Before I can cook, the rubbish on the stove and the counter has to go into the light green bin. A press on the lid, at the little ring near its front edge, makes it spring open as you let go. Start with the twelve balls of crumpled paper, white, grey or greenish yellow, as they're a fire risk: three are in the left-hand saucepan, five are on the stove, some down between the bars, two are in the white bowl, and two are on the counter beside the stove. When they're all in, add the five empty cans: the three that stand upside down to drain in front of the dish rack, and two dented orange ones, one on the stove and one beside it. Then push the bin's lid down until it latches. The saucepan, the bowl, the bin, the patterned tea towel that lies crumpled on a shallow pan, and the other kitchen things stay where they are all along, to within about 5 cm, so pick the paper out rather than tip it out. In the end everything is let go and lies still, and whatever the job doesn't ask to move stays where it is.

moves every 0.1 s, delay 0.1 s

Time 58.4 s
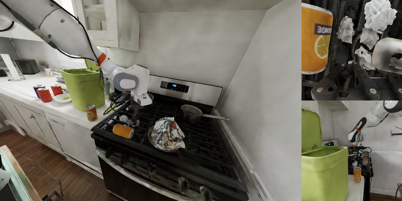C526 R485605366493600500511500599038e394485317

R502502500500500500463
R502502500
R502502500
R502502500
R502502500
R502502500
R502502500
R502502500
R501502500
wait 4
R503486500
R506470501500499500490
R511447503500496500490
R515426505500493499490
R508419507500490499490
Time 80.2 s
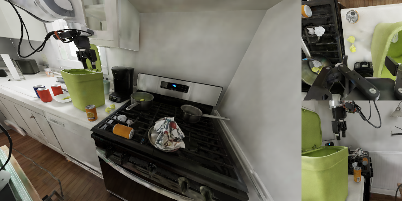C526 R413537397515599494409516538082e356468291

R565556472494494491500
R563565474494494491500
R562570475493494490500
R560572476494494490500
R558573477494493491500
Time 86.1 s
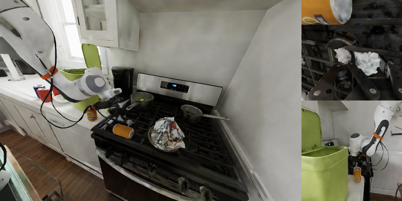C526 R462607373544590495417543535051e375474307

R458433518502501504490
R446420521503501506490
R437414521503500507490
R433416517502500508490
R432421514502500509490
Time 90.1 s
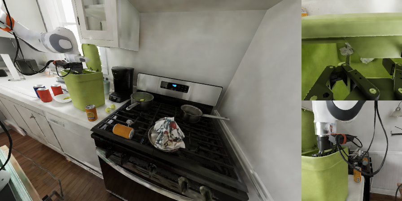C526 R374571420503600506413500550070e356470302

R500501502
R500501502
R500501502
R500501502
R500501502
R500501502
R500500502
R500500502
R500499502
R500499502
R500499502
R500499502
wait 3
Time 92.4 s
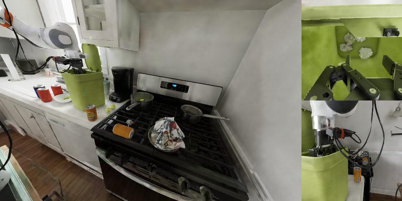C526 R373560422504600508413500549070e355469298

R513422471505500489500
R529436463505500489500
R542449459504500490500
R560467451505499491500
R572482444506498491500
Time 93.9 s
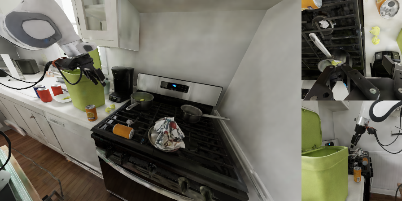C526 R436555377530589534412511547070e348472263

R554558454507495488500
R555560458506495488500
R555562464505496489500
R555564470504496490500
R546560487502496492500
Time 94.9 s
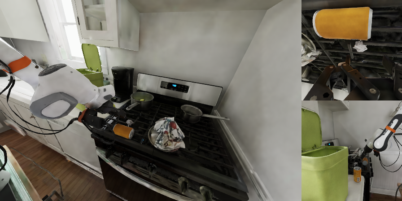C526 R467590360541579545413520545070e376472275

R502499502
hold
R498500502
R497500502
R497500502
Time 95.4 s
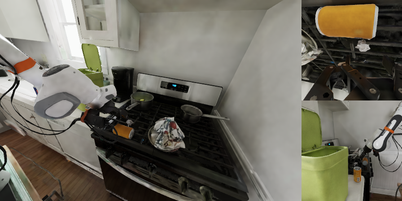C526 R468590360542579545413521544070e377472277

R497500501
R497501500
R497501499
R497501499
R498501499
hold
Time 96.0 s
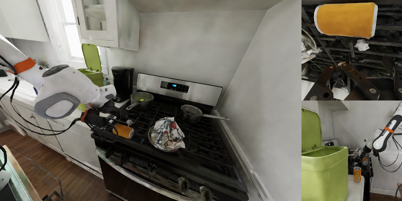C526 R467590360542579545412522543070e378472278

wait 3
R506511506
R512522513
R516530520e539512529
R521532525e543515534
R524531526e541517535
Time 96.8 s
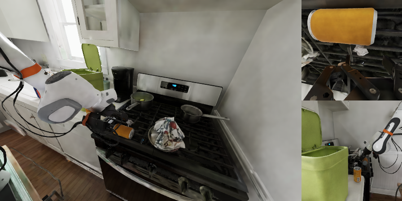C526 R468597362541579546412520543070e384474281

R525529526e540518534
R524527524e537518528
R521524522e533518522
R517519518
R513518512
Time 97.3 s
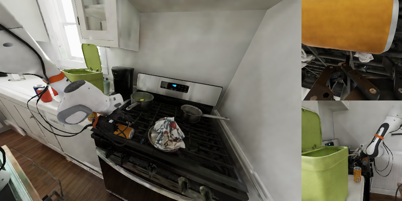C526 R474605368542579546412522543070e394479289

R512511507
R510506504
R509503502499501500460
R508501501499501500460
R507500501499501500460
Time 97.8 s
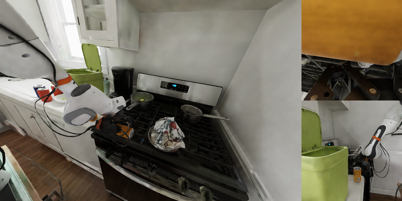C526 R475608370541579546412521542057e398481291

R507500500499501501460
R506500501499501501460
R505500501499501501462
R504500502500501501462
R502499502500500500462
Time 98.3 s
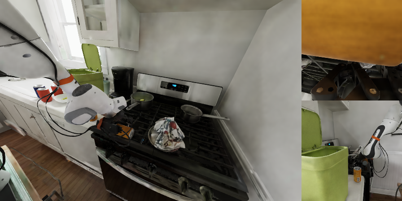C526 R476608370541579545412521543039e398481291

R501499503
R500499503
R500499503
R500499502
hold
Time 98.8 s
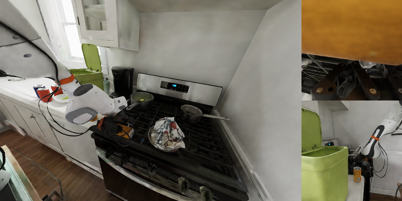C526 R477608370541579545412521543039e398481291

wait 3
R491487496
R483476491500501500490
R467461489500502501490
R454449487
R441445490498504501490e408463485
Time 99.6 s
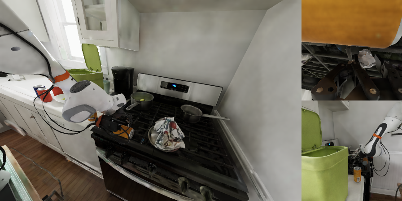C526 R473600370540578548412519543039e393478287

R430445494496505502490e397466483
R418445499492505505490e388472475
R407440503490505507490e382478463
R400428512488505508490e379485452
R394415519486505508490e380491444
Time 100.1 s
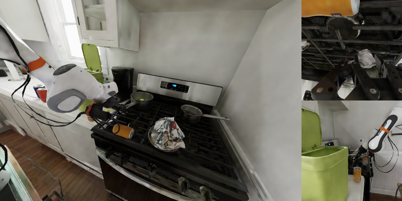C526 R462588374538578550412514545039e377472280

R389403524484506508490e383497439
R388393524483506507490e389501438
R390387522481507505490e399504443
R396385519479509504490e412506454
R402391518479510503490e430506469
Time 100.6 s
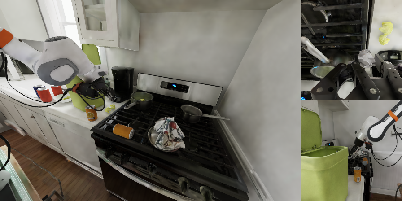C526 R435565389525585546409505541039e361471270

R412403518481510503490e451503488
R425424520485509504490
R442448523488508506490
R455474527488508508490
R458488533488508509490
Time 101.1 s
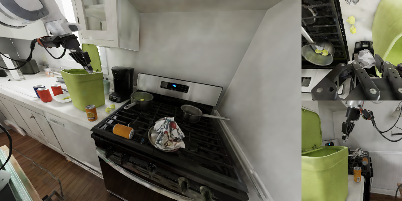C526 R403529398523592532410508544039e347472265

R457504538488507509490
R456516539489507508490
R459533536489507508490
R463545531490507508490
R469561526490507508490
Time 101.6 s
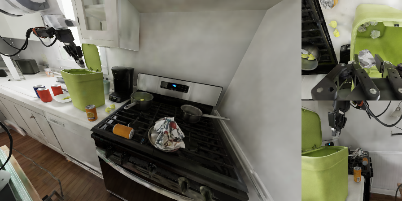C526 R384529411515596523410503545039e350469277

R474572522490507508490
R479580522489507508490
R482586522489506507490
R488585519489506506490
R492582515491506505490
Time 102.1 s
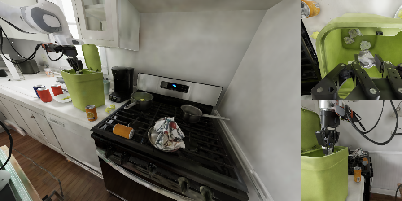C526 R374552419506599512411500545039e353468291

R496567509493506503490
R499554504495505502490
R501537499497505501519
R501525496498505500519
R501518494498505500519
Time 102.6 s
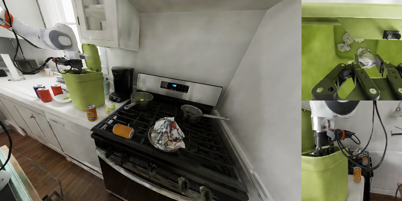C526 R372567423503600508411499546046e356470302

R501516493498505500512
R501516493498505500500
R502516493498505500500
R502515494498505500500
R502512496499503499500
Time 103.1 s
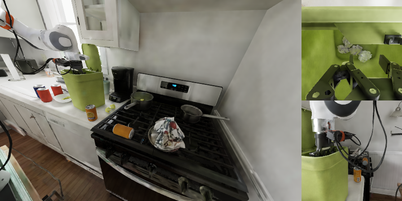C526 R372569421503600506413499549058e356470302

R503508498
R503503499
R504500500
R503498500
R503498500
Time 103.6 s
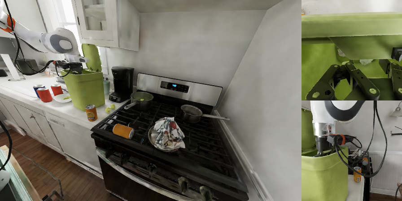C526 R372572421503600506414499550058e356470303

R502498500
R502498500
R501498500
hold
hold
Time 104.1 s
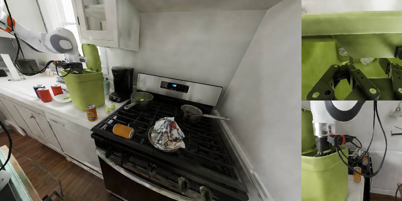C526 R373571421504600506413500550058e356470303

hold
hold
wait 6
R500485499
R501469498501500500500
R505448494503500498500
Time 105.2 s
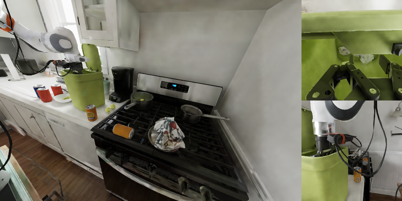C526 R373569421504600507413500550058e356469300

R508432489504501496500
R517425488503500495500
R525424489502499495500
R535438491501499497500
R543453493500497499500
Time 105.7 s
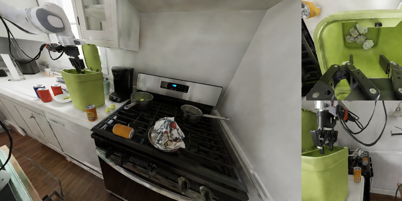C526 R379541419511599513414502552058e354468292

R557473491499496500500
R568486489499495501500
R576498486500494501507
R578505486500494502507
R577513490500494503509
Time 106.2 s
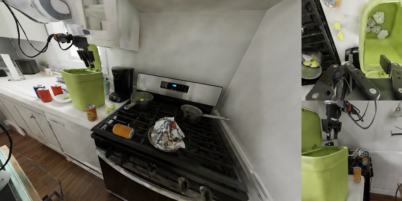C526 R405533413512598514414503551065e356468291

R575518497501494503505
R576524505501494503510
R577528511501495504505
R580531516501496504505
R583533520501496504500
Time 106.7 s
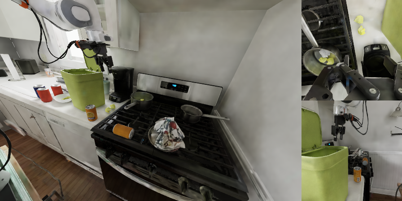C526 R435540409511598514413503549075e363470298

R585534522501496504500
R586535524501496503500
R587537525501497503500
R587538526501497502500
R584542527501496502500
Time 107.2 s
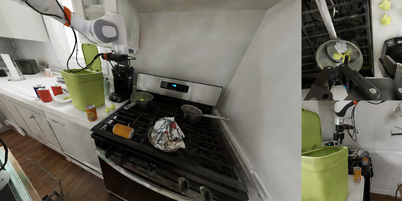C526 R466552411509599513413502550075e377477314

R582545528500496502500
R564549526500496502500
R546551525500496502500
R525537521501496502500
R512520518502496502500
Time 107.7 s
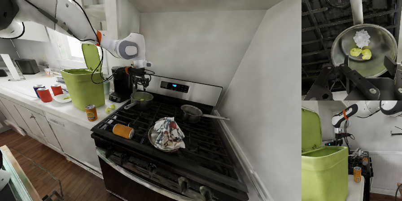C526 R488570416509599511414502550075e391490328

R506505514503496501500
R503498511503496501500
R501498508503496501500
R500501507502496502500
R500504504501497502500
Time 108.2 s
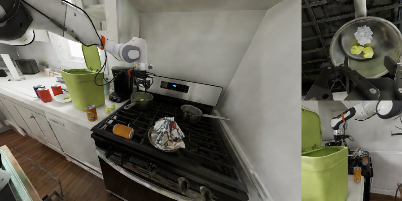C526 R489570419508599513413501548075e394494330

R501504502
R501504501
hold
hold
hold
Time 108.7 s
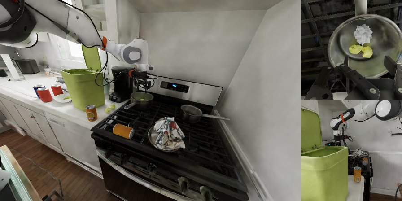C526 R490572420507599514412500547075e395495331

R499498499
hold
hold
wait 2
R494517498496502501500
R490534497493503502500
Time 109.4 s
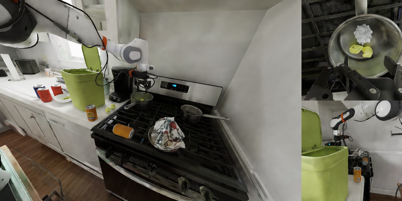C526 R490572419506599513412499547075e395496332

R490547497490504502500
R493555496487506502500
R497552494486507501500
R502546494485507500500
R506538496489506499500
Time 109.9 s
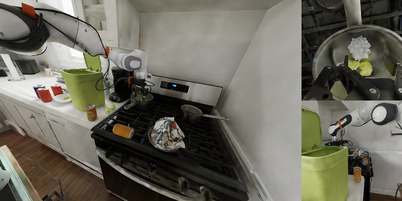C526 R484590418500600500413500550075e397502337

R508532497492504498500
R509527497494503497500
R508523496496503497500
R507518497497503497500
R507515498498503496500
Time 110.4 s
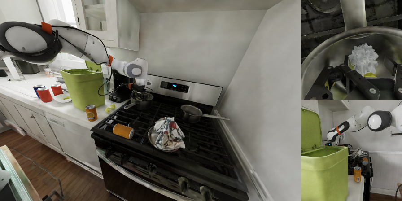C526 R484601417498600494414501551075e399508341

R508509500498503496500
R508505500499503496500
R508503500499502496460
R508501500499502495460
R508501500499502495460
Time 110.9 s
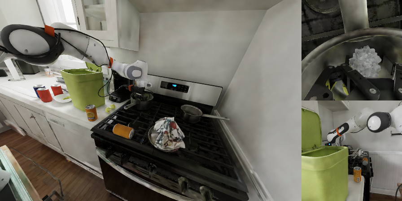C526 R484603417498600494414501551062e399509341

R508502500499502496460
R505502500499502497460
R502503500499501498460
R501503501500501499460
R500503501500500500460
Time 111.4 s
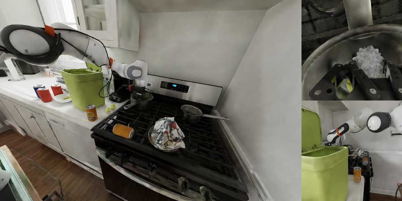C526 R487602417502600493415505553048e399509341

R499503500
R499503500
R499503500
R499503500
R499503500
R499503500
R499503500
R499503500
R499503500
R499503500
R499503500
R499503500
R498487501
R497471502
R491448503502500501490
R483429502503500501490
R468419498504500502490
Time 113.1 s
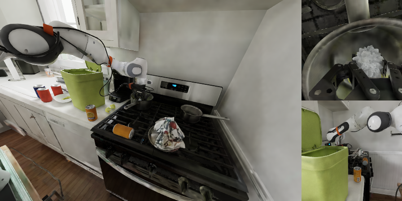C526 R487594419504600495415506553048e397506340

R456418493504499502490
R439426488504499502490
R427435482503498502490
R415443477503498502490
R408447474504498502490
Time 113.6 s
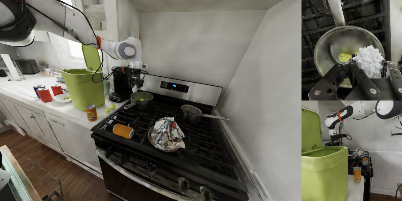C526 R472567421505600501415504552048e387490331

R405450472505498501490
R405452470506497501490
R405454470506497500490
R406456470506498500490
R409459474505498499490
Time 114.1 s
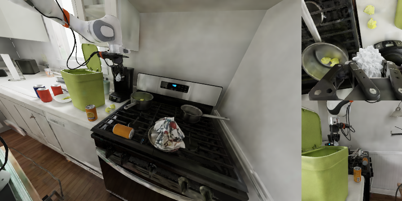C526 R441547417506600507414502551048e371475313

R412461477505498499490
R414465482503499499490
R416469486502500499490
R418480491
R419489495499500499490
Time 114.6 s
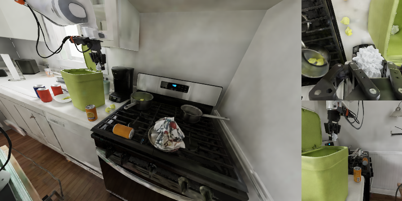C526 R409532417508599513414501550048e360469297

R423506497498500498490
R427519497497501498490
R436538496497501499490
R443551496
R460563496498500502490
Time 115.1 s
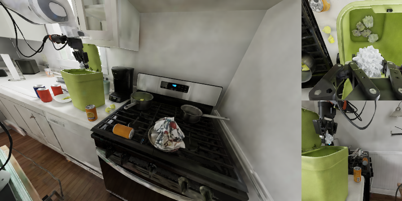C526 R381539420511599511414503551048e355469295

R472571496496500504490
R487572497495499506490
R494571498495499507490
R497557498497499506490
R497543497498500506490
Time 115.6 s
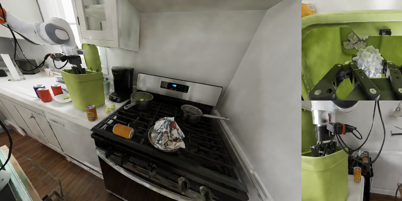C526 R375566421508599506414504550048e356469300

R497523496499500505519
R496508495500500505519
R496500494501500504519
R496498494501500504512
R496498493500500504500
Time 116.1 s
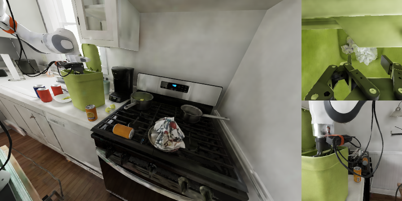C526 R375572422507600506414503550067e357470304

R496498492500500504500
R498498492500499503500
R499498492
R500498494
R500499496
